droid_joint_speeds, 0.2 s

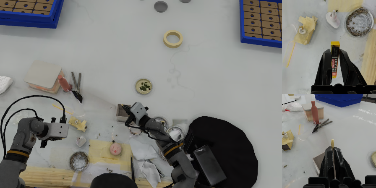R joints -49 -24 44 23 43 8 18, 390 46 110, 55 79 -29, 82 -57 -2, 2. L joints -31 96 -29 4 -22 3 -81, 236 281 121, 8 -30 -95, -99 -9 -5, 13. Camera 39 -40 1030, 42 2 -91, 11 -99 2

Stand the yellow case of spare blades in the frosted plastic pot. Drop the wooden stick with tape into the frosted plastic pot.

[0.01, 0.06, 0.02, 0.17, -0.05, -0.13, 0.06, 1.00, 0.02, 0.01, 0.06, 0.01, -0.26, 0.22, 0.10, 0.91]
